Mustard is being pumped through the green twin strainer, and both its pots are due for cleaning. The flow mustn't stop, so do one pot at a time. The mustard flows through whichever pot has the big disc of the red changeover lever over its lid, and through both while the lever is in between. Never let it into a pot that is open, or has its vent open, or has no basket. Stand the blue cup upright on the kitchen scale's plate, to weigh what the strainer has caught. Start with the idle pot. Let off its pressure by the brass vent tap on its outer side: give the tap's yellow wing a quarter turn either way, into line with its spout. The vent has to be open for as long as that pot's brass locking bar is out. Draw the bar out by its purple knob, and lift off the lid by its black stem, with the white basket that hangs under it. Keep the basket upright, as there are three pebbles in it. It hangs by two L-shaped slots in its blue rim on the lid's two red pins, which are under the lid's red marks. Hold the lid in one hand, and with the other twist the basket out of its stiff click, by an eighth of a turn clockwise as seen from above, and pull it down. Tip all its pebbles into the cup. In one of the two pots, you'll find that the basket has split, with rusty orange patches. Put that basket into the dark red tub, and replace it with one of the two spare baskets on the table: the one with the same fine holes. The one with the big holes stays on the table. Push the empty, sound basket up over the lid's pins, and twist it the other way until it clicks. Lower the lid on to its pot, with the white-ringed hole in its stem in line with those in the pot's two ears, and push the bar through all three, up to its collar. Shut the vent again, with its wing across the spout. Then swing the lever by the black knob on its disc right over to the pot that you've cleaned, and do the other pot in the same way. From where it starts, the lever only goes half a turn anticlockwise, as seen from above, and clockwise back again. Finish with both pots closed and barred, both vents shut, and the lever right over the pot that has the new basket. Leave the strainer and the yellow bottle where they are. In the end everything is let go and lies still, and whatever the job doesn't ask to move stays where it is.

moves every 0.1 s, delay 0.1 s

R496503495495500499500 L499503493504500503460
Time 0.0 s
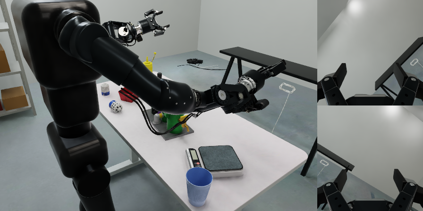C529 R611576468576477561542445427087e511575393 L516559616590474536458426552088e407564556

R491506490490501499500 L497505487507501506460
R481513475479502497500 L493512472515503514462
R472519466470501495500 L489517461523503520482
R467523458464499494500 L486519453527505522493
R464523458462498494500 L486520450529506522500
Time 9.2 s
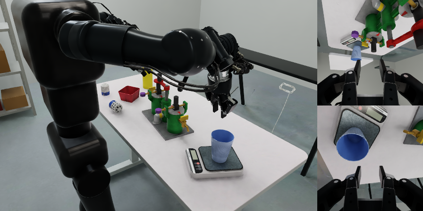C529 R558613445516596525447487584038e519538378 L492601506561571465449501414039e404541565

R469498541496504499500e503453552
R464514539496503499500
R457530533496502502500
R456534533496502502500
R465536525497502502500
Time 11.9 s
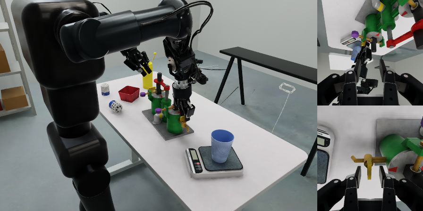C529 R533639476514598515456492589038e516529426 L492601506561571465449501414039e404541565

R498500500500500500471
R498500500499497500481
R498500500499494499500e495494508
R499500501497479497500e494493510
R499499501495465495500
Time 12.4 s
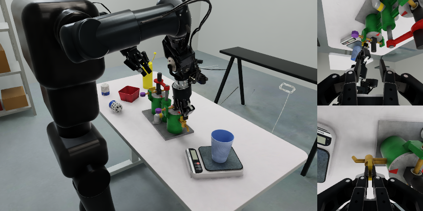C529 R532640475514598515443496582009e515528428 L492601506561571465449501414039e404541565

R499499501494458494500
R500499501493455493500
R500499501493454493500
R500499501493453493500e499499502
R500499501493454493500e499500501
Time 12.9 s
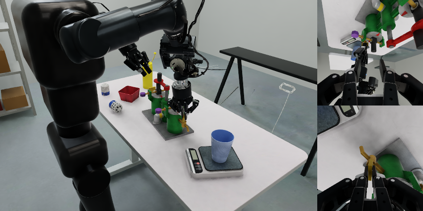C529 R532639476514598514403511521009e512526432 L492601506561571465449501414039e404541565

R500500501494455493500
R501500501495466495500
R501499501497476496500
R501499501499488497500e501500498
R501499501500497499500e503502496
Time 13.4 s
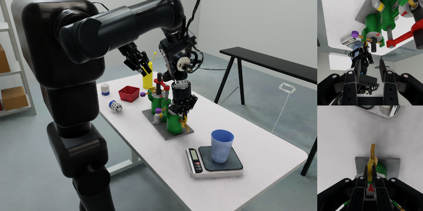C529 R531639476514598514411519458011e510525434 L492601506561571465449501414039e404541565

R501500501
R502500501
hold
hold
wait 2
R501498500500500499536
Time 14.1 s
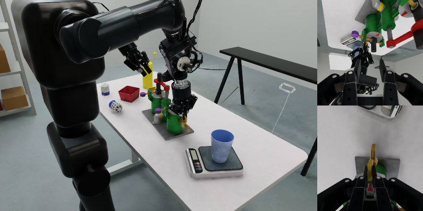C529 R531639476513598514411518458010e511524433 L492601506561571465449501414039e404541565

R501496500500500499536
R497486500500502501525
R494476500500505502507
R485471504502515503500e503483486
R476472506502524505500e504486486
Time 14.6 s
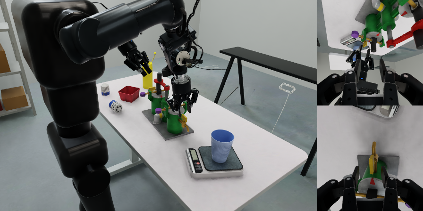C529 R530631476515598513407518469045e511520432 L492601506561571465449501414039e404541565

R467479508503532508500
R466483510503536508500
R463494509502536508500
R464502510501536506500
R466511509500533506500
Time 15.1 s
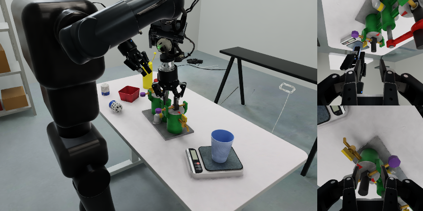C529 R515625480509599511404506528045e510518430 L492601506561571465449501414039e404541565

R469514508501529505500
R480520505501520503500
R487525502500510502500
R494521500499504502500
R497515499e495507509
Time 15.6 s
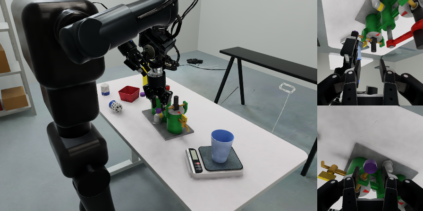C529 R504634483507599509421500561045e508523437 L492601506561571465449501414039e404541565

R499507500e495500507
R499502500
hold
hold
hold
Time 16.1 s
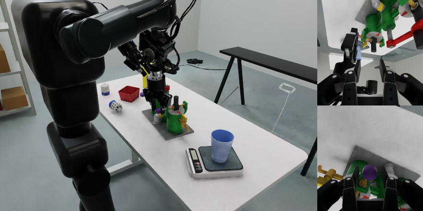C529 R504636483506600508421500562045e506524439 L492601506561571465449501414039e404541565

R499499500500500500460
R498498500500500500460
R498499499500500500468
R499501500500500500472
R500501500500500500472
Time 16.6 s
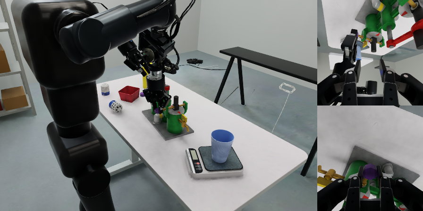C529 R503636483506600508421500562029e506524439 L492601506561571465449501414039e404541565

R500500500500500500472
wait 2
R497500498
R494500497
R481500491502500501490
R471500486503500502490
R461500481503499503490
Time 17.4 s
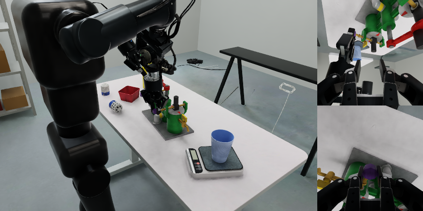C529 R498636480506599511422498562029e506523439 L492601506561571465449501414039e404541565

R459500480504499503490
R456499479505499503490
R457499479505499503490
R466500478501503502490 L506503497
R475502476498508501490 L513507495
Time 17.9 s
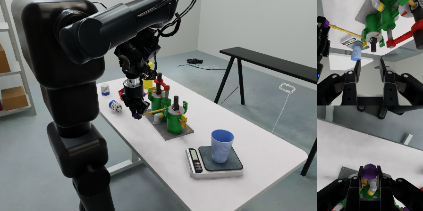C529 R480636472502598518422490562029e507522438 L493601505561571465449501414039e406541564

R502515475495511499490 L529515487500500502500
R522526475494511499490e505514500 L542521481501501502500
R539537476495511498490e510521494 L551525474501502502500
R544542478496508498490 L552527472501502503500
R542544478496507499490 L545527475
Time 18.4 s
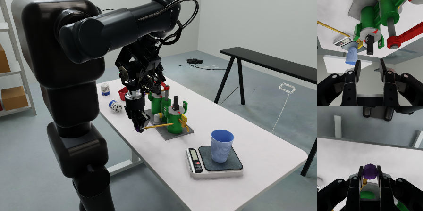C529 R487647460507599511434496575029e509529438 L511611499559573466449501414039e422547556

R538541480497507500490 L536527478
R524533487498505500490 L521527486
R513526492 L510526490
R502517498e504519493 L502520495
R500511498e504515492 L500513497
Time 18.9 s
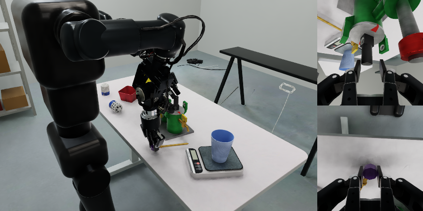C529 R500664454508599507440500580029e513542434 L524623493558574466448501414039e435553544

R499505500 L500506498
L499503499
hold
hold
hold
R500499500500500500540 L499501499500501501461
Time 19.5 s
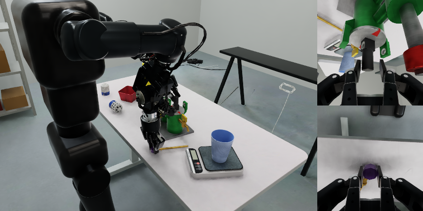C529 R500666453508599507440499580029e514544432 L524625492558574466448501414039e436555542

R500499500500500500540 L498501499500501501461
R500491500500500500540 L500501500500500501475
R500482500500500500531 L500501501500500500479
R500480500500500500517 L500501501501500500479
R500483500500500500509 L500501500501500500479
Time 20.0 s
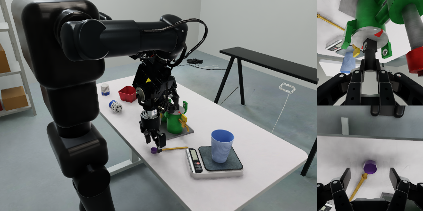C529 R500661453508599506440500580082e514541431 L524625492557575465447500415023e436555542

R500490500
R500496500
hold
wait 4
R500497501502504500500 L500497501
R500494502505508501500 L500493500
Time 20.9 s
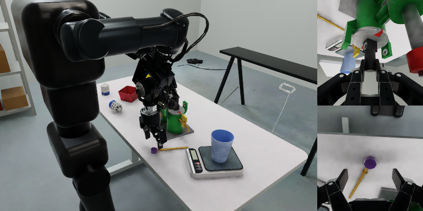C529 R500658453508599507441499580084e515538429 L524626492557575465448500415023e436554543

R501487505512518502500 L500479500
R501481506518526503500 L501465500
R499478504520529506500 L503452500
R499477504521530508500 L503447500
R501476505521531510500 L501445498
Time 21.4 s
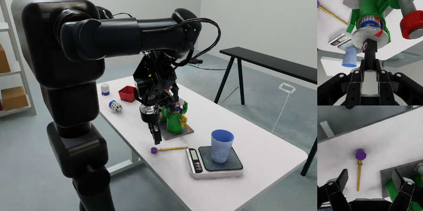C529 R501648457510594534481469593084e521538411 L523610492556576466448500415023e435547546

R500477504521530512500 L498446496500502499490
R501477504522529514500 L484454486500507499490
R501477503522528516500 L472459478500510498490
R501477502521527518500 L462467471499513499490e490472511
R501478503521526520500 L459470470500514499490e491470508
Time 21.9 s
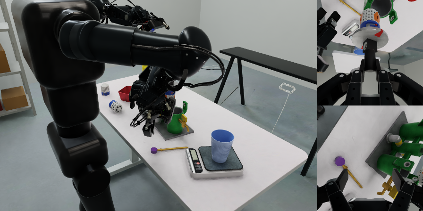C529 R501637461511579561532439573084e521544386 L515591484552575460440499420023e433537550

R501478503521524521500 L469478478501511499490
R502478503522522522500 L480484485500507498490
R502477503522520524500 L492492494500503499490
R503479502521519525500 L498495497e499487499
R503479503521516526500 L501497499e500486498
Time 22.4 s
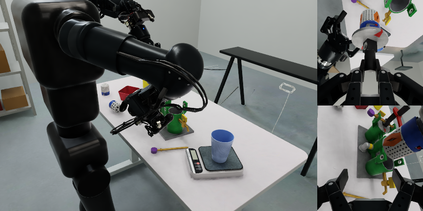C529 R500623465511554584578443526084e515549369 L503584476547575453430500429023e431529552

R502479503521514528500e486512482 L502496500
R504479504521512528500e486514484 L501497500
R503481503520511529500 L501497500
R503486509516508523500
R502489516513505517500
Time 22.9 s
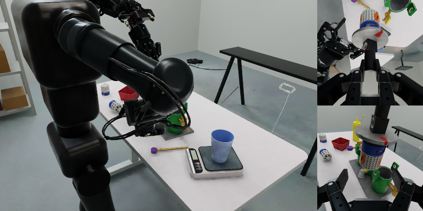C529 R502611468512523597599491490084e510555364 L503584476547575454429500429023e431526552

R502496525507502510500 Le500490499
R502502530502500504500 Le500490498
R502501525e501516512
R501501516e498512506
R501503506
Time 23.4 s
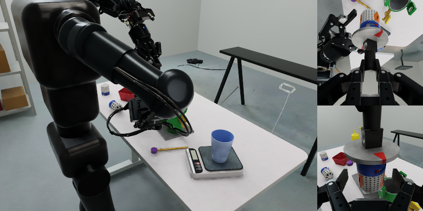C529 R503609480512517598599500488084e511561369 L503583476547575454429500429023e431524551

R500503502
R501502500
hold
hold
hold
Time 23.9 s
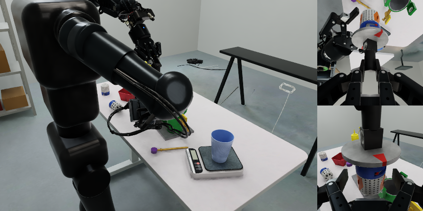C529 R503610480512518598599500488084e511563369 L503583476547575453429500429023e431524551

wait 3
R500501499500500500460
R500502499500500500460
R500501500500500500460
R500500501500500500460
R500500501500500500460
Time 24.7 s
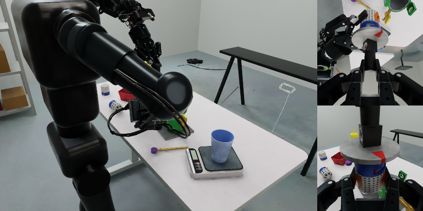C529 R503610480512518598599500488051e511563369 L503583476547575454429500429023e431524551

R500500500501500500460
R500500500501500500460
hold
hold
hold
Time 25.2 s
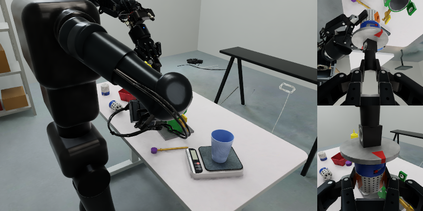C529 R503610480512517598599501488051e510564370 L503583476547575454429500429023e431524551

R500500500500502500490 L499500500500498500490
R500501500500503500490 L500500500500496500490
R500501499500507500490 L499500499500493500490
R501501499500510500490 L500500499500490500490
R500502499500510501490 L499501499500489500490
R500502499499510501490e481522493 L499501499500489500490
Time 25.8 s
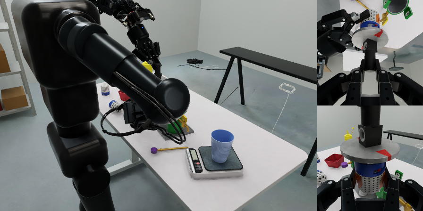C529 R503610480522516596597500477051e508567370 L504583477552575460439500421023e432524551

R500501499499511501490e477525491 L499500499500489500490
R500501498500512502490 L499500498500489500490e506487491
R500501498500512501490 L499500498501489500490e507481488
R500500499500511500490e460531491 L500499499502490499490
R500501499501511502490 L499499498502493499490
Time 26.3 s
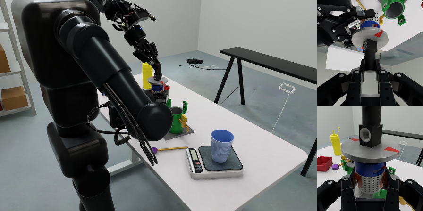C529 R504611480540517590591499460051e498578368 L504583477559575471457499410023e434520548

R499502498501509502490 L498501499501495500490e504483489
R499501499500506501490 Le502479490
R500500500500503500490e478510496
R501507500e479508496
R500515499 Le500485492
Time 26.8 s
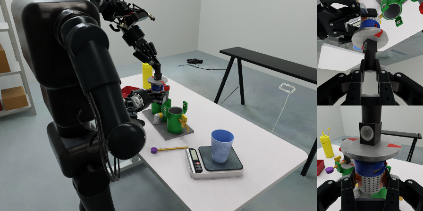C529 R504612480549517586587500450051e484587365 L504583477561575475463500407023e435514544

R506521494498501500490 Le499481490
R512521490497501498490
R530513477494503493490e491493485
R544506466491504489490e492485477 Le499482489
R553502457489505488490 Le498477486
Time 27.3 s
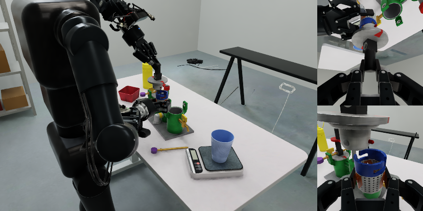C529 R512619474552519584586492449051e481586362 L503583476561575475463500407023e435510542

R553500457489504487490 L502498501
R555498456489504487490 L501498500
R555498457489504487490e505478484
R556496457489504486490e503481487 Le498482487
R554498456488504487490 Le498481485
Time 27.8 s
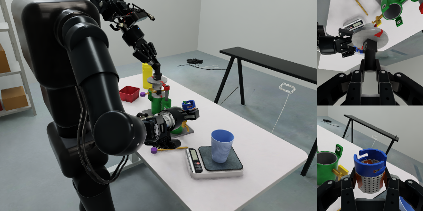C529 R541619451562522575576461448051e485574352 L503584476561576475463499407023e435505539

R554498457488504487490 L502498501
R555496458489504487490
R554496458489504487490
R554496459489504487490 Le499488489
R541496470492503490490 Le498487489
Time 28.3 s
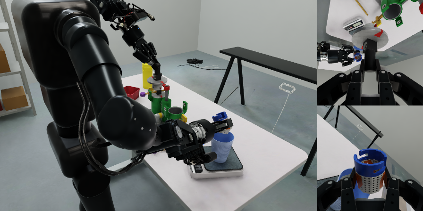C529 R565620432571522567564439453051e489567350 L503583476561575475463500407022e434501536

R528496480495502493490
R512497492498500496490
R505497497
R501497501
R501498501
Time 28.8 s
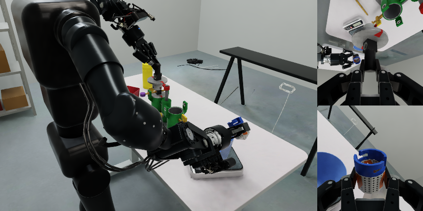C529 R574619425574521564558431456051e491567351 L503583477561575476463500407022e434499534

R501498501
R501498501
R501498500
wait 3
R501500500496499497490 L504505503500501500490
R501500501493498494490 L509509507500502500490
R502502501484496486490 L518520515500504500490
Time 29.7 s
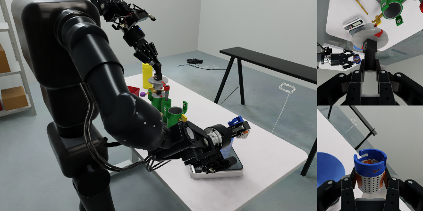C529 R575618425574520565556428459051e491567351 L505584477561575475461500408022e435500534

R502505501476494480490 L525528520499506500490
R501506502473493478490 L529534525499505500490
R500507503473492477490 L530534525499506500490
R499506504475493478490e499506503 L527535522500505501490
R498506504477494480490e497507503 L524535520500504501490
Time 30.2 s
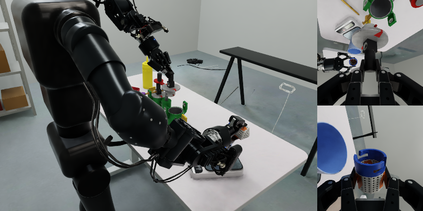C529 R575621426573520565525403502051e494566353 L518597487559574467451501413022e439511537

R496503504479495482490 L514535511499503501490e509536504
R495501505479495483490 L506536506e506536505
R494497507479494482490 L499534500
R494496507480494482490 L498531498
R493496507480494482490 L498524498
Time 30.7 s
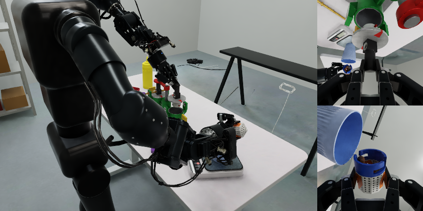C529 R573621429574520565485411544051e494566353 L524614492558574465448500415022e443527538

R493496507479494482490 L498520498
R494497506482495485490 L498517498e499519503
R495497505486496488490e500499499 L498516499e498519504
R495495504490497491490e497499497 L498516500
R496494501493499494490 L499516502
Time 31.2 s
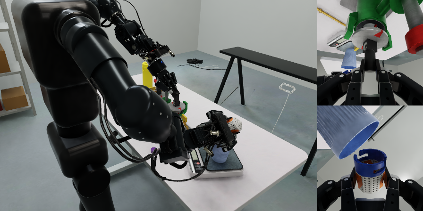C529 R570619432573520565462433564051e496563353 L524621491558574465448500415023e444534538

R489489506490495492490 L499512499
R481484510486491489490 L498508499
R465485522487485489490 L499504499e497509504
R453492529489481491490e496491493 L499503499e496509505
R444498534491478493490e493498494
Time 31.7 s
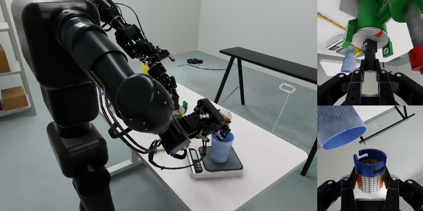C529 R559614439565522573440456567051e497557351 L524625491557574465447500415023e444538537

R443501533492478494490
R440502535494477493490
R441500535495477493490
R441500536496477493490
R441498537497477492490 Le496507505
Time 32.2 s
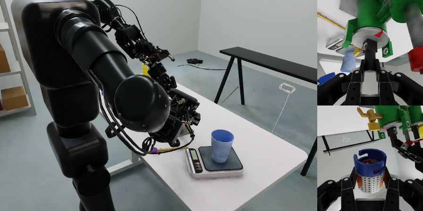C529 R526614458530526592410476536051e497559352 L524625491557574465448500415023e443539538

R443499536498478492490 Le496508505
R446498535499479492490
R462498525500485495490
R474497517501490497490
R488499508501496498490
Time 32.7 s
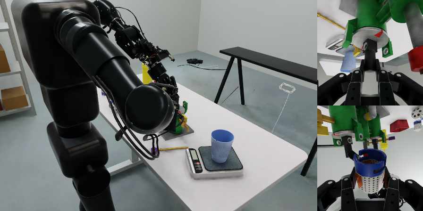C529 R505614471505527596401487508051e499564356 L524625491557574465448500415023e442541539

R495499503
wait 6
L498502501
L497502502
L497502502
L498501501
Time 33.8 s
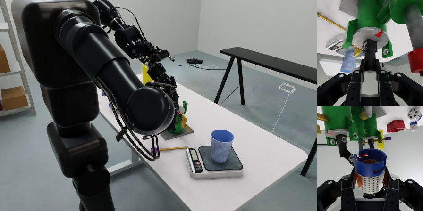C529 R503614473503526597401488506051e500565357 L523625492557574465448500415023e442541539

L499501501
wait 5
L499500500500501500540
L499499500500501500540
L497487501500500500540
L496476502500500500520
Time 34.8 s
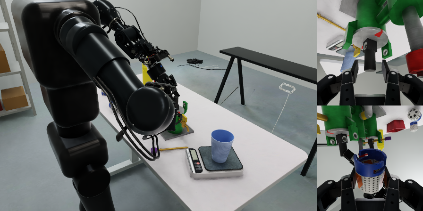C529 R503614473503526597401488506051e500565357 L523625492557574464448500415055e441540541

R498500505 L490460503497495505506
R496500509 L483452505495491510500
R491499520 L471450503491486517500e480469520
R487498528 L461455503488481523500e478473519
R484497533 L452472501487481524500
